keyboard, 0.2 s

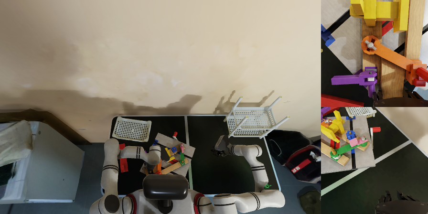R 355 1177 355, -32 90 30, 53 -9 84, 21. L -81 1220 222, -17 98 -8, 45 0 -89, 52. Camera 1329, 0 87 50, 100 0 0

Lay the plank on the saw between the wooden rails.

L> d4 w2 x41
